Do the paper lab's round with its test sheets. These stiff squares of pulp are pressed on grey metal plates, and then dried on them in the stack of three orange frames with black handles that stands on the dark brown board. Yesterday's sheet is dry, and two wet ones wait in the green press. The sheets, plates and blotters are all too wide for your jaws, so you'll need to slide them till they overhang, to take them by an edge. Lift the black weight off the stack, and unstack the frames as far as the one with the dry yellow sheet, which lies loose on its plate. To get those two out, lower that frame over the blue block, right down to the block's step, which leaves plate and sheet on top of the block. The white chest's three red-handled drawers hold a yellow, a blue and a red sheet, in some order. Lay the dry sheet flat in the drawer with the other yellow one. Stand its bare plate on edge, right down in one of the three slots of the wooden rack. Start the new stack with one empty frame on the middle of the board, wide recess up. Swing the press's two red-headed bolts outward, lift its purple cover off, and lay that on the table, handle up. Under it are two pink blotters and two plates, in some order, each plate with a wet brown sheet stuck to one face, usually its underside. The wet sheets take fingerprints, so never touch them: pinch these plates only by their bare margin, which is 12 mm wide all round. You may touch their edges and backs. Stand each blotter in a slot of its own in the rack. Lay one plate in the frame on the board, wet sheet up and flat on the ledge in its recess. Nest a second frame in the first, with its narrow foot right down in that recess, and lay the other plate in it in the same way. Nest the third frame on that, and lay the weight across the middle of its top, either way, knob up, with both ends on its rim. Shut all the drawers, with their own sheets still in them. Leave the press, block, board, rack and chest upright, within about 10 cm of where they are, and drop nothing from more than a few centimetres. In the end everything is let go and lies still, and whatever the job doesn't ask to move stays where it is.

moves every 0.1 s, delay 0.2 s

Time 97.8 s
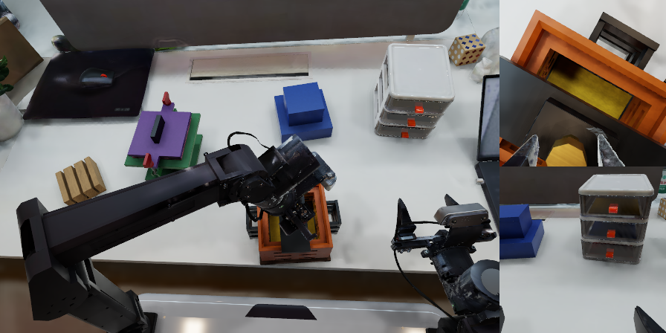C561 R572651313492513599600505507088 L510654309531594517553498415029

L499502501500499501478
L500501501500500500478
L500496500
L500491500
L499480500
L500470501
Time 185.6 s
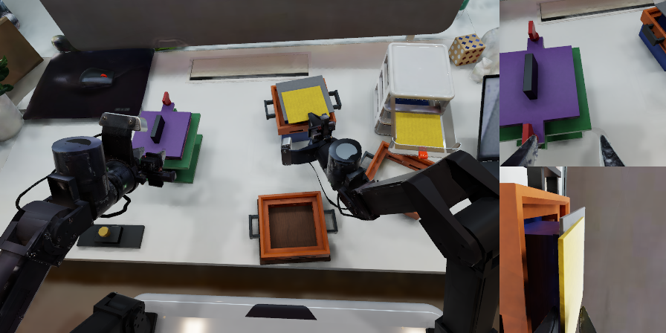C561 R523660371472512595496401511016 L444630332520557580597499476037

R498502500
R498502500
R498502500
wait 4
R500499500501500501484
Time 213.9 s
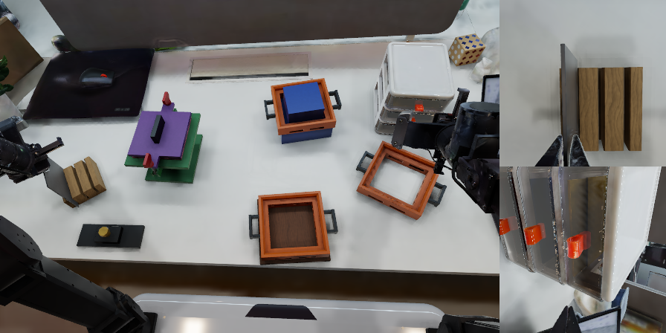C561 R589649357515552584509415552000 L366656340482592533586499550002

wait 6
L500500500
hold
hold
hold
L500500500500500500514
L500500500500500500514
L500500500500500500510
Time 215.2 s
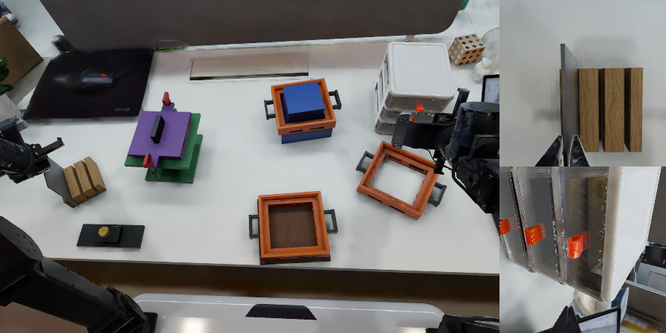C561 R589649357515552584509415552000 L366656340481592534586499550002

hold
hold
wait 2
L502495497
L503490495
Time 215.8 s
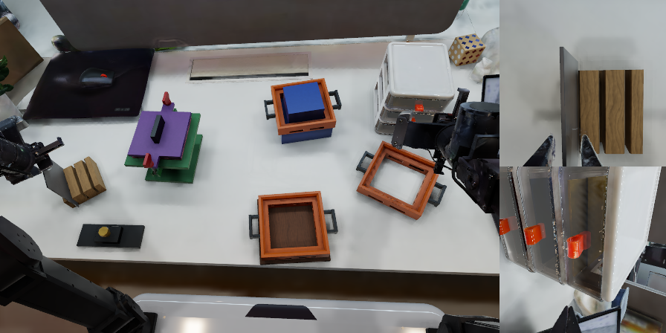C561 R589649357515552584509415552000 L365656340481592534586499550014

L506475493
L507461491
L526457497501506500500
L544460502501511500500
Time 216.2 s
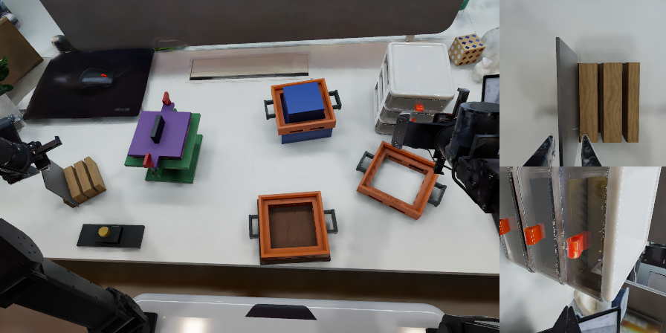C561 R589649357515552584509415552000 L367651339481593533586499550014

L562468509501516500500
L566473513501517500500
L568484515501518500500
L568493514501517500500
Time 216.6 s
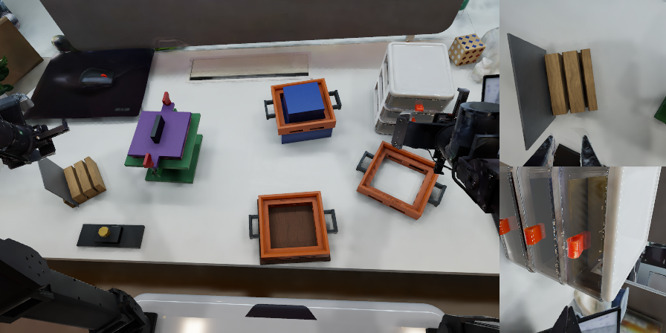C561 R589649357515552584509415552000 L384637340486592537593499537014

L566503513501517500500
L562510513502516500500
L553513514503513500500
L546513514503511500500
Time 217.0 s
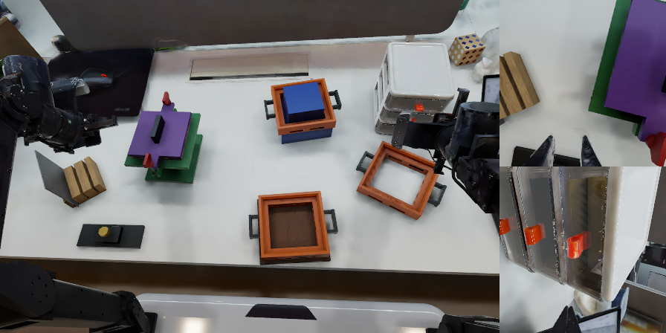C561 R589649357515552584509415552000 L411636344496592540599499513014

L535510512503508500500
L527508509503507500500
L517506507502504500500
L511504505501503501500
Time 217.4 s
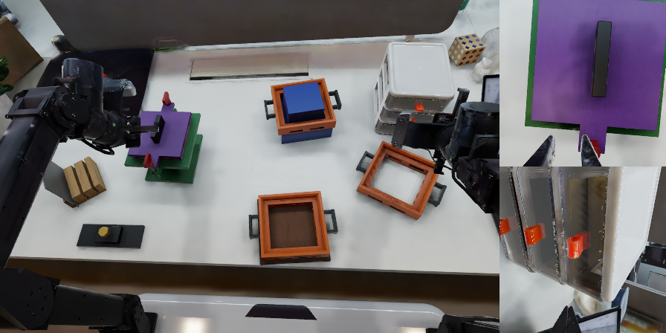C561 R589649357515552584509415552000 L427641347502591542600498498014

L505501504
L502501502
hold
hold
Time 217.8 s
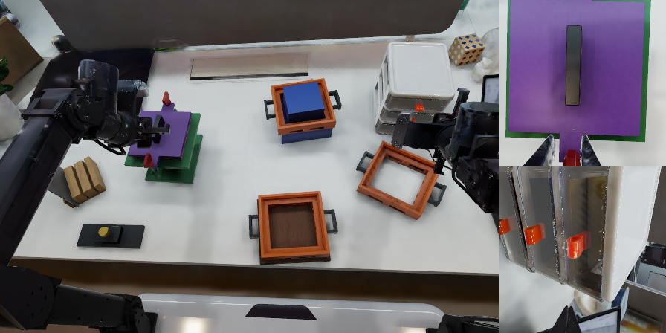C561 R589649357515552584509415552000 L432643348504591542600499493014

hold
hold
hold
hold
hold
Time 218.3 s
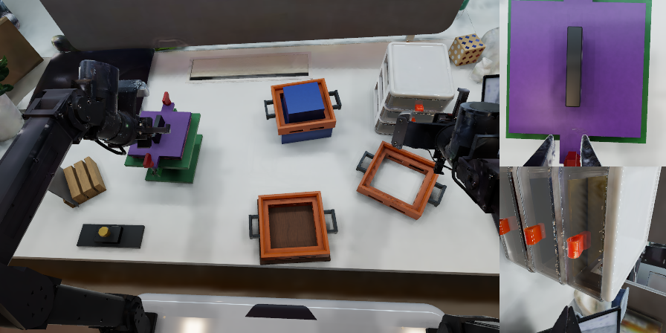C561 R589649357515552584509415552000 L432643349504590543600499493014

L500505500500500500486
L500510500500500500486
L500517500500500500495
L500520501
L500516494
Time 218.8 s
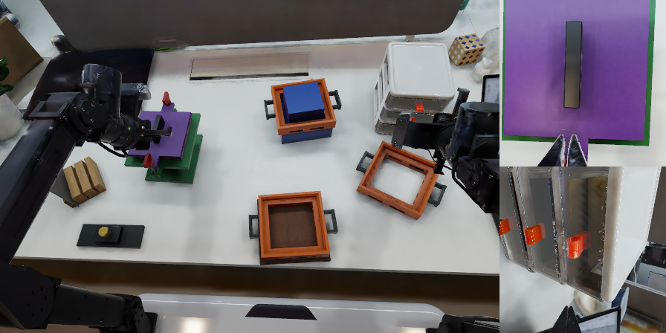C561 R589649357515552584509415552000 L432646348504591542600499493000

L499509488
L499501482
L499501477
L499504474
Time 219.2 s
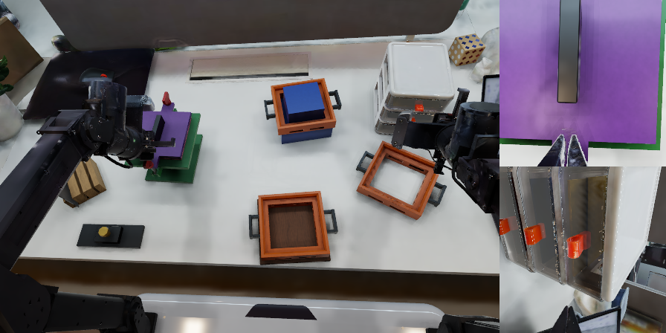C561 R589649357515552584509415552000 L432651346504590544600499494000

L498505474
L498507474
L499509475
L499511477
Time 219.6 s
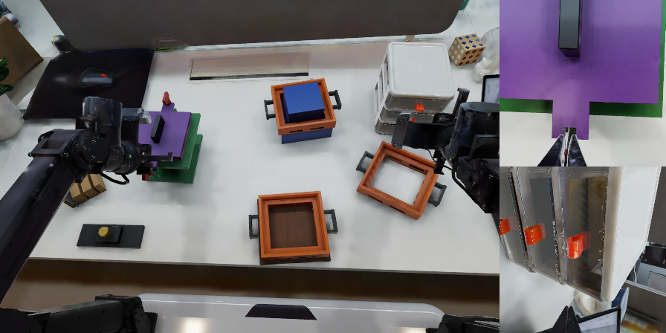C561 R589649357515552584509415552000 L431652338503590544600499494000

L499512479
L499510485
L499508489
L500499494
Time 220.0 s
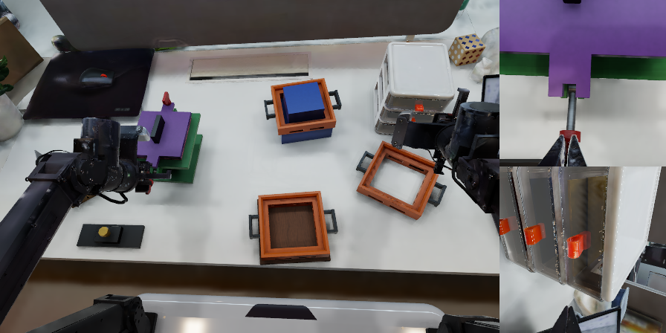C561 R589649357515552584509415552000 L430656330503590544600499494000

L500491496
L501477504
L501466512501500499500
L502466535504500499500
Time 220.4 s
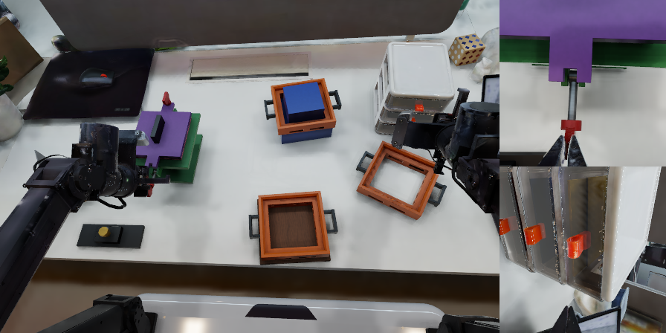C561 R589649357515552584509415552000 L430656328503590543600499494000

L504472552505501499500
L505481566506501499500
L506485571508502499500
L506494568508502499500
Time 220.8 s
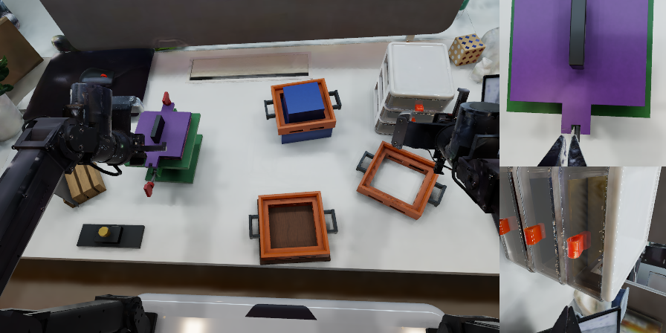C561 R589649357515552584509415552000 L430644340503588547600499494000

L505500563508502500500
L505506551507501500500
L504508542506501500500
L502514524504501500500
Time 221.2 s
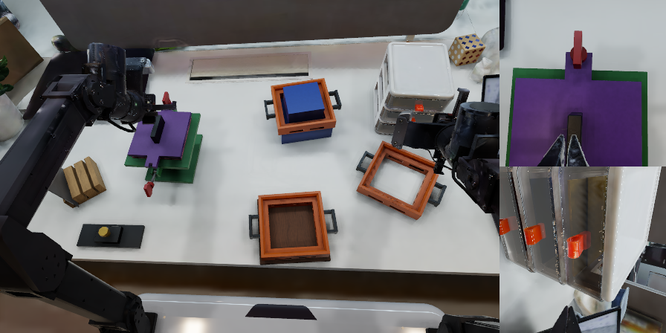C561 R589649357515552584509415552000 L434643368505584554600499493000

L501518511
L500517509
L501512515
L501505521
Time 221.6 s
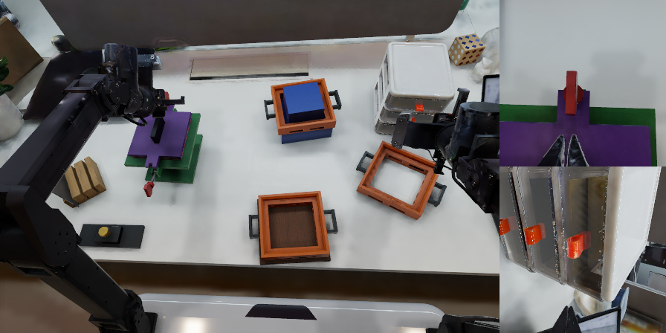C561 R589649357515552584509415552000 L435649376505582557600499493000

L501499524
L501496525
L502497525
L502500524
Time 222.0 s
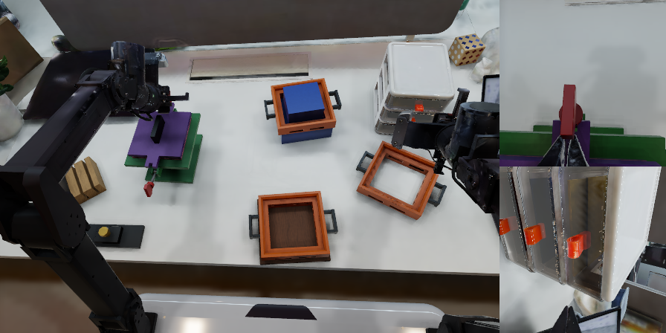C561 R589649357515552584509415552000 L435653383505582557600499493000

L502502524
L502504523
L502505522
L501504518
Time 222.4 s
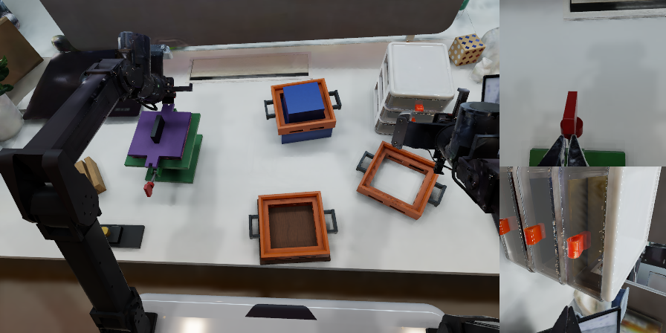C561 R589649357515552584509415552000 L436654390505583556600499493000

L501503513
L501495507
L501488504
L500479502
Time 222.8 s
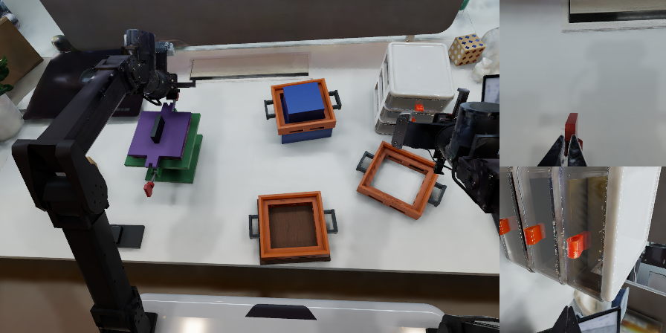C561 R589649357515552584509415552000 L437657396505582557600499493000

L500476500
L500481499
L500488498
L500496498
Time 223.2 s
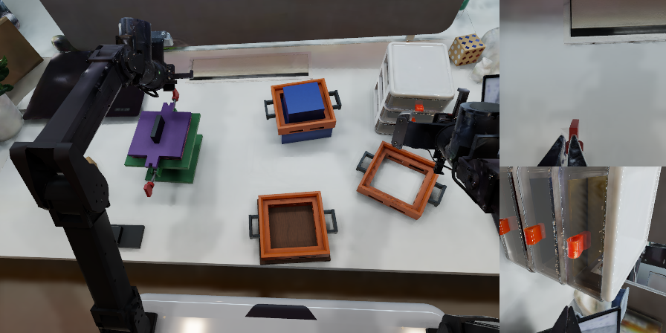C561 R589649357515552584509415552000 L437650397505581559600499492000

hold
hold
hold
hold
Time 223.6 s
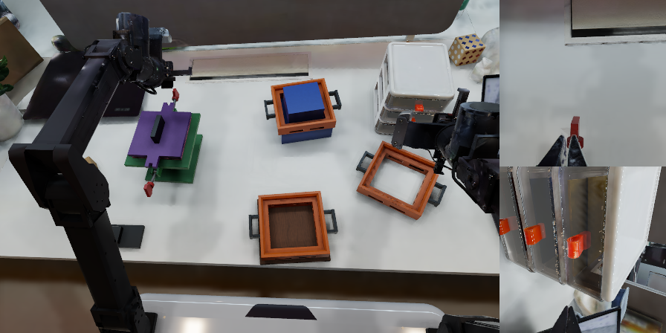C561 R589649357515552584509415552000 L437648397505581558600499492000

L500497495500500500536
L500496490500500500536
L499491476500501500527
L499484465502501500508
L498480453
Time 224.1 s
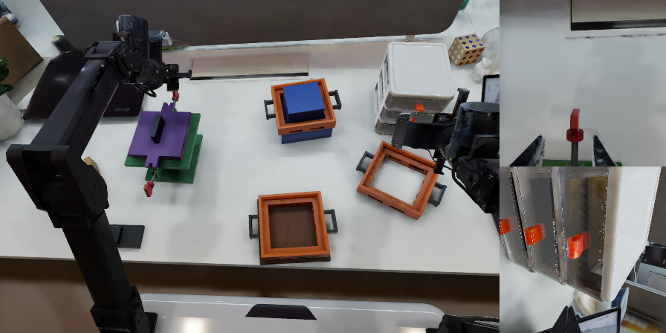C561 R589649357515552584509415552000 L437649395505582556600499492028

L498480447
L497483449502501499500
L497486453501502499500
L498493462
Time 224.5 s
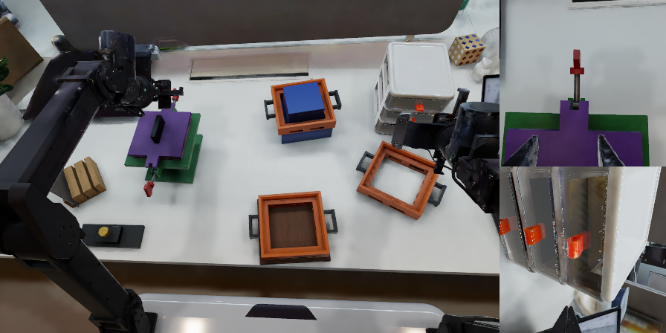C561 R589649357515552584509415552000 L435643375505582557600499492035

L498498468500502500500
L499501478
L499500486
L500499494
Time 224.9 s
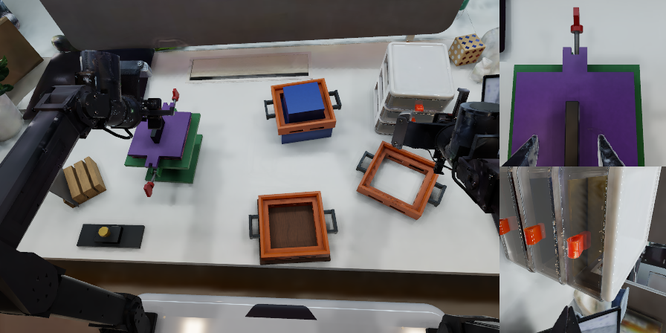C561 R589649357515552584509415552000 L433640361507582557599499490035

L500500498
hold
hold
hold
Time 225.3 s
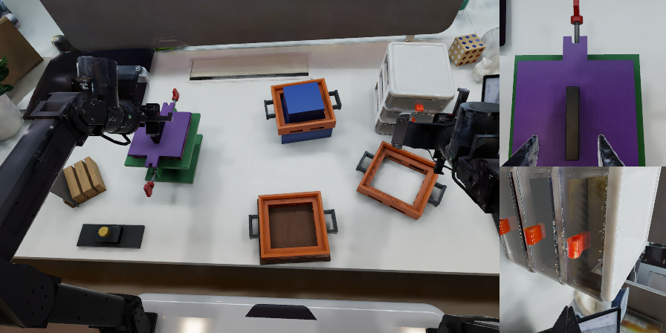C561 R589649357515552584509415552000 L433640359507582557599499490035

hold
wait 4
L500504501
L500508503
L500518506
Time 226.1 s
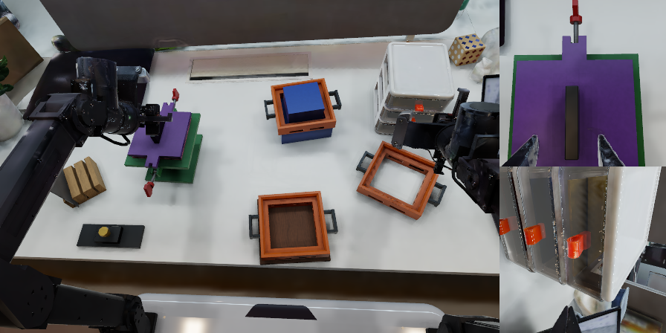C561 R589649357515552584509415552000 L433640359507581558599499489035

L500525510
L501527510
L501522510
L500514508
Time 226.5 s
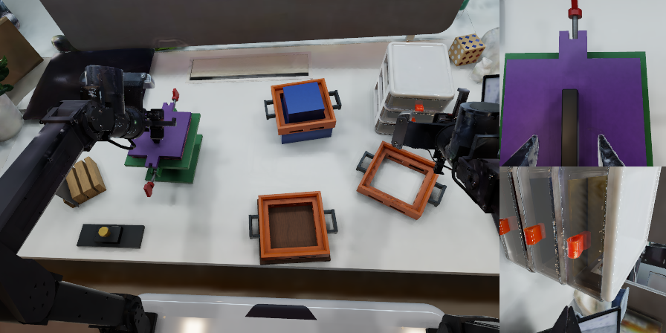C561 R589649357515552584509415552000 L433647361507582557599499489035

L500511505
L500506503
L501504502
L501502501
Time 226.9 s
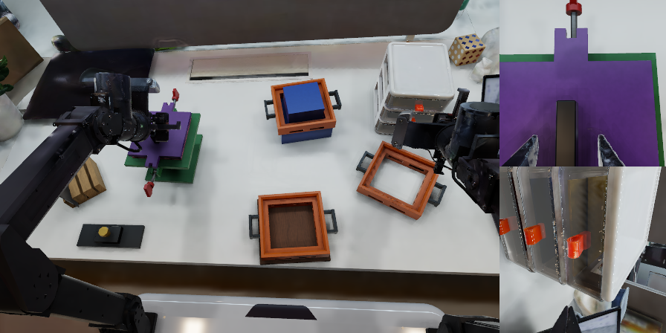C561 R589649357515552584509415552000 L433652363507581558599499489035

hold
hold
L500502500
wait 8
L500500500500500500464
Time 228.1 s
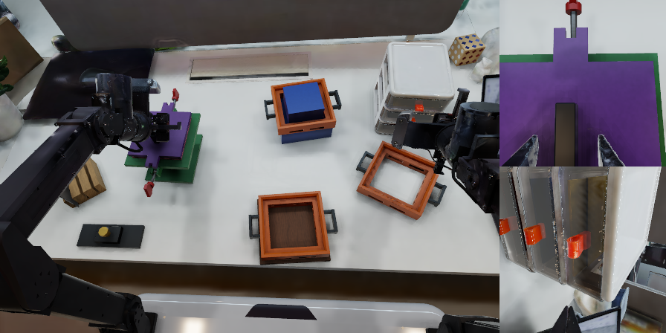C561 R589649357515552584509415552000 L433653363507581558599499489035

L500500500500500500464
L500500500500500500478
L500500500500500500489
L500500500500500500489
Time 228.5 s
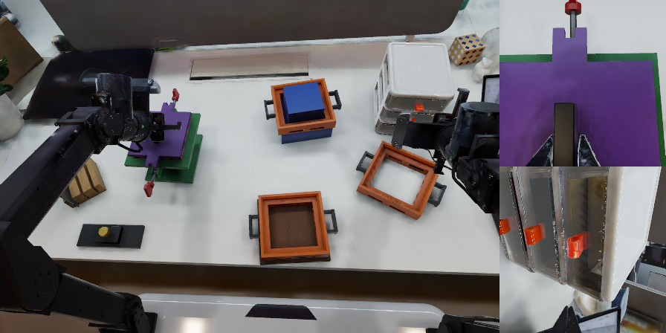C561 R589649357515552584509415552000 L433653363507581558599499489011

L500500500500500500489
L500495500
L500489500
L500478500
L500468502
L511469514
L521477524
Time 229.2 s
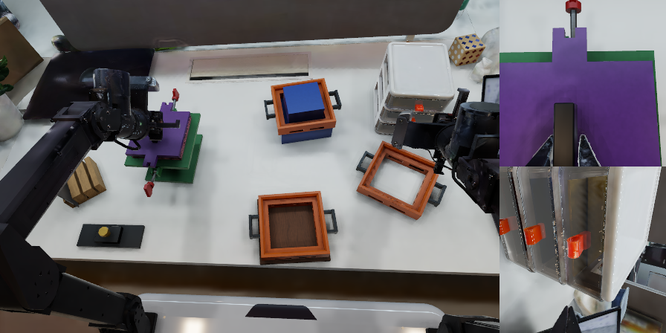C561 R589649357515552584509415552000 L433649362507582556599499489012

L538489538502502500490
L546495546502502500490
L550493551502505500490
L550488551502508499490
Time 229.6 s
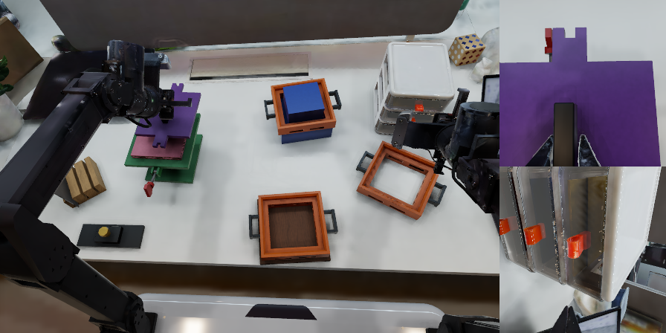C561 R589649357515552584509415552000 L444644373508582556599499486012

L547492550503510500490
L548501548502512500490
L538527537501510500490
L526547527500507500490
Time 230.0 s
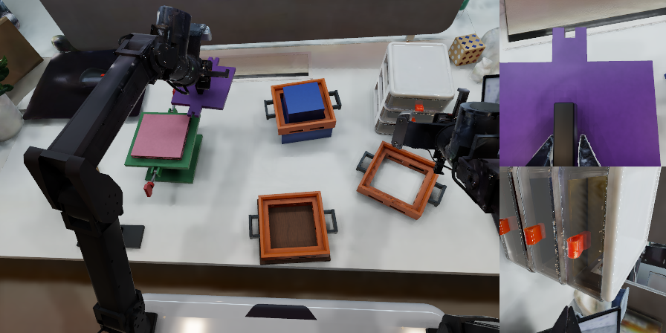C561 R589649357515552584509415552000 L464643392515581556597499476012

L513552520502503500490
L507548519504501499490
L505537516505500499490
L504529514506500498490
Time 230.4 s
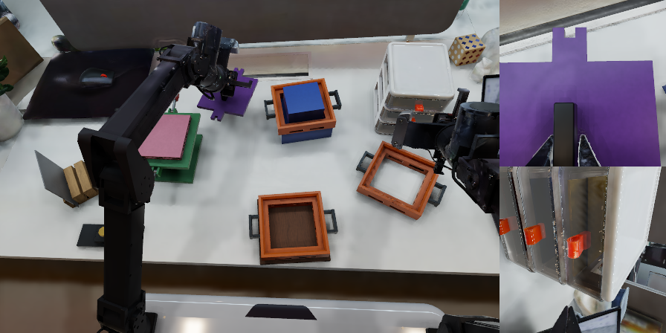C561 R589649357515552584509415552000 L473664399518584552595499469012

L503520510505500499490
L503514509505500499490
L502506507504500499490
L502502507504500499490
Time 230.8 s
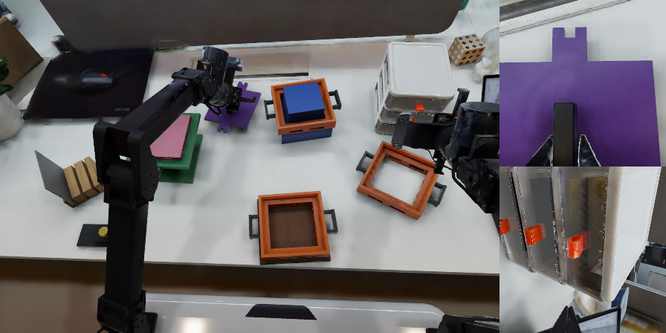C561 R589649357515552584509415552000 L474679402518583553595499469012

L501497506503500499490
L501496504
L500495502
L500495502
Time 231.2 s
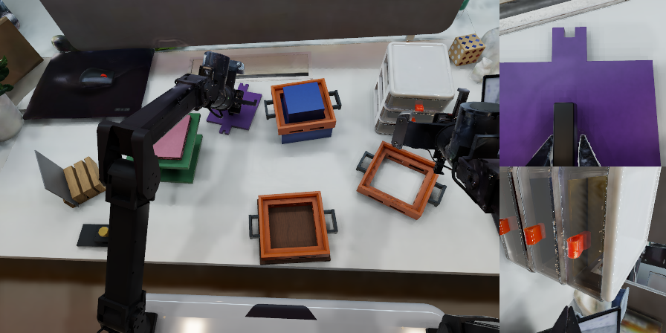C561 R589649357515552584509415552000 L474681403519582554595499469012

L500495502
L500496502
L500495502
L501496502
L501496502
L500495502
L500496502
L500496502
L501496502
L501496502
L501495502
L500496502
L500496502
L500495502
L501496502
L501496502
L501496502
L500496502
L500496502
L501496502
L501496502
L500496502501500500525
L500496502501500500525
L500496502501500500520
L500497501
L500497501
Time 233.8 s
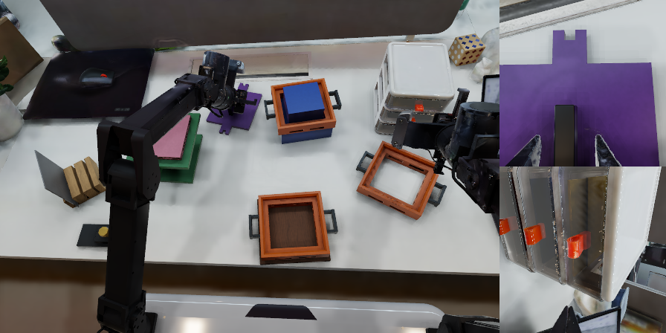C561 R589649357515552584509415552000 L474681403519581555595499469033

hold
hold
L499494497
L499488494
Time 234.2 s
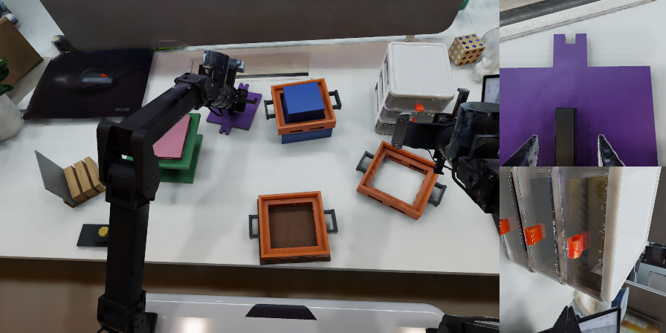C561 R589649357515552584509415552000 L474680403519581555595499469035

L496472489
L494458485499499500500
L478450477498497500500
L462448470497494501500
L449450466497492501500
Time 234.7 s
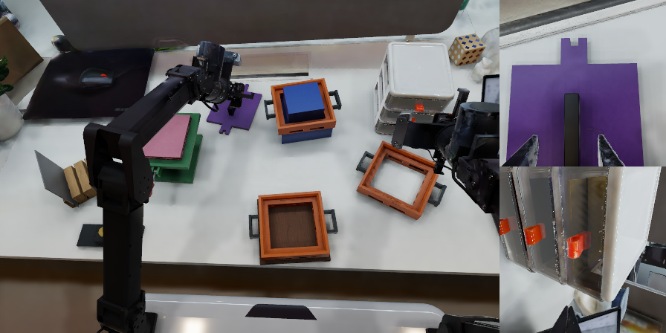C561 R589649357515552584509415552000 L473672401519581555595499469035

L446454465496491501500
L444465461496491501500
L441473457495491501500
L440489456495491501500
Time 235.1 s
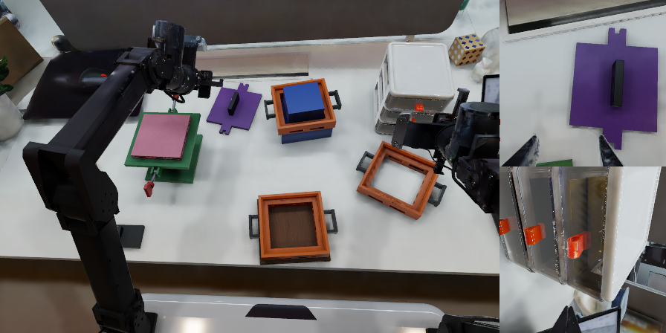C561 R589649357515552584509415552000 L454649389513582556598499479035

L439501457496491500500
L447512462496492500500
L454515469498493500500
L465514477499495500500
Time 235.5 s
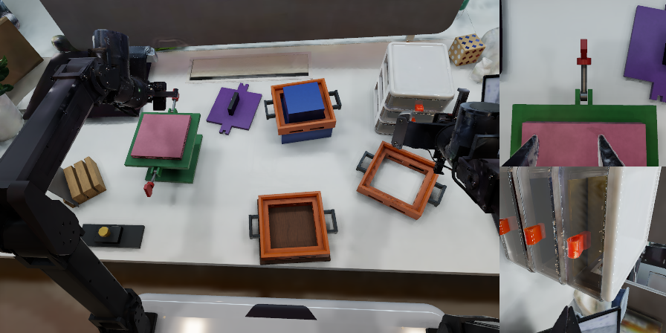C561 R589649357515552584509415552000 L430645374505585552600499492035

L473513481499497499500
L482509488500498499500
L489506492
L497503497
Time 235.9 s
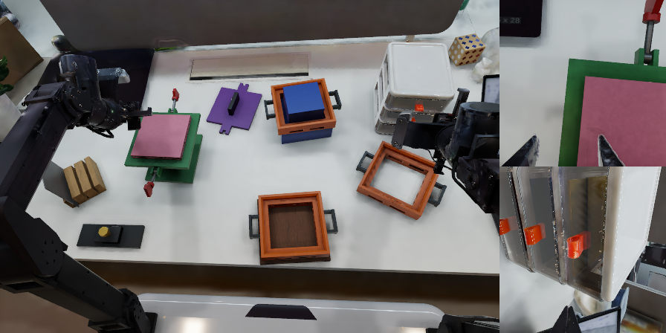C561 R589649357515552584509415552000 L417649367501586551600499499035

hold
hold
hold
hold
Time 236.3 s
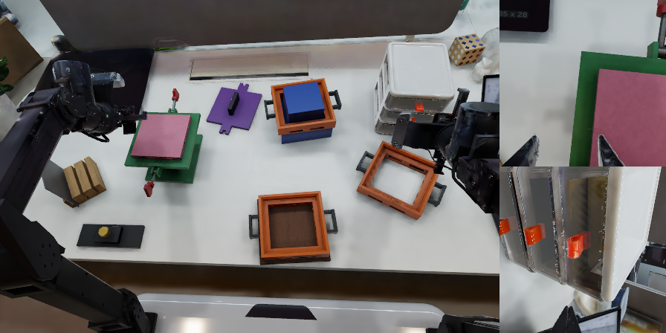C561 R589649357515552584509415552000 L414651365501586551600499500035

hold
hold
hold
L500505500500500500464
L500510500500500500464
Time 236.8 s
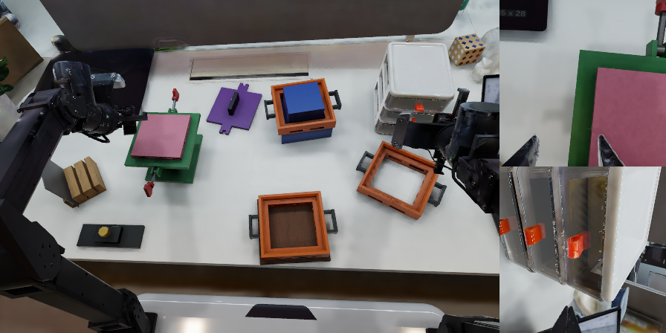C561 R589649357515552584509415552000 L414651365501586551600498500035

L500516501500500500478
L501519502
L501515502
L500511502
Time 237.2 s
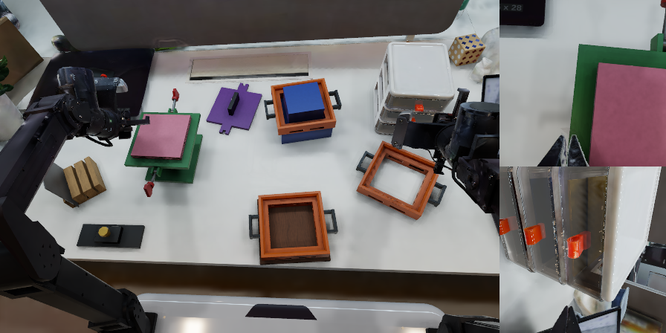C561 R589649357515552584509415552000 L414655364501586551600498500000

L499506502
L500504501
L500503500
L500503500
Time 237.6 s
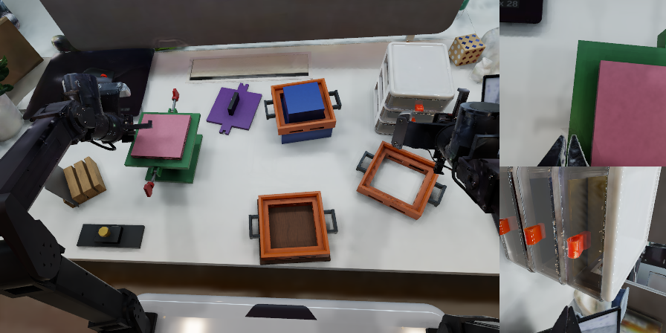C561 R589649357515552584509415552000 L414658365501586552600499500000

L500503500
L500503500
L500503500
L500502501
L500502501
L500502500
L500502500
L500502500
L500502501
L500502500
L500502500
L500502500
L500502500
L500502500
L500502501
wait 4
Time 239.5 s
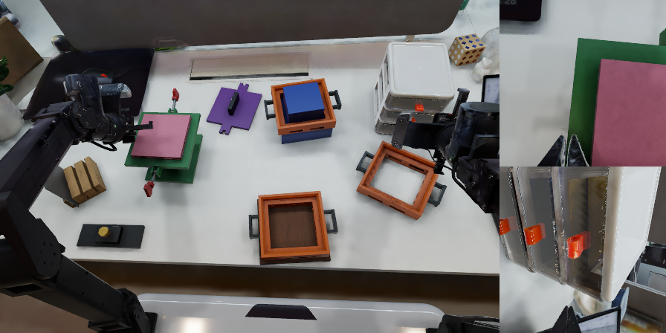C561 R589649357515552584509415552000 L414659365501586551600498500000

L504500500
L508499500
L512499499
L512500498
L513499498
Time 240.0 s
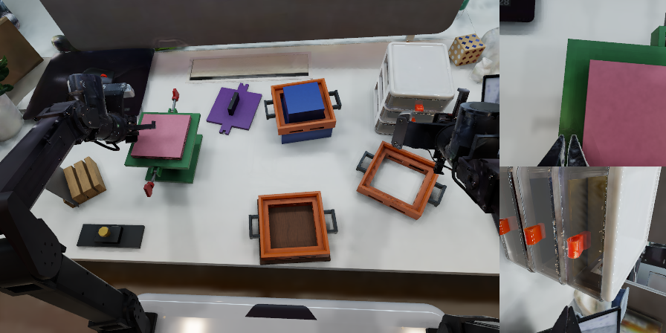C561 R589649357515552584509415552000 L416659365502586551600498499000

L516500498
L517500497
L517501496
L514501496
